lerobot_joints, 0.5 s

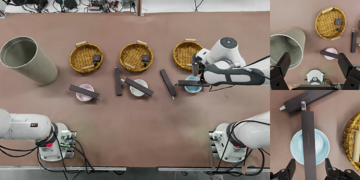R joints 23 -13 2 -160 2 147 -64, 336 -368 128, 0 0 -100, 100 -4 0, 61. L joints -1 -3 0 -90 -1 88 0, 536 525 501, 0 -2 -100, -2 -100 2, 87. Camera -93 26 1054, 35 1 -94, 0 -100 -1
{"right_j1.pos": 22.7, "right_j2.pos": -12.5, "right_j3.pos": 2.4, "right_j4.pos": -160.1, "right_j5.pos": 1.8, "right_j6.pos": 147.5, "right_j7.pos": -64.0, "right_grip.pos": 69, "left_j1.pos": -0.9, "left_j2.pos": -3.1, "left_j3.pos": -0.2, "left_j4.pos": -90.4, "left_j5.pos": -0.7, "left_j6.pos": 87.8, "left_j7.pos": -0.2, "left_grip.pos": 99}

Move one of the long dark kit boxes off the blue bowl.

{"right_j1.pos": 22.6, "right_j2.pos": -4.1, "right_j3.pos": 2.8, "right_j4.pos": -161.9, "right_j5.pos": 1.7, "right_j6.pos": 157.8, "right_j7.pos": -63.6, "right_grip.pos": 70, "left_j1.pos": -0.9, "left_j2.pos": -3.1, "left_j3.pos": -0.2, "left_j4.pos": -90.4, "left_j5.pos": -0.7, "left_j6.pos": 87.8, "left_j7.pos": -0.2, "left_grip.pos": 100}
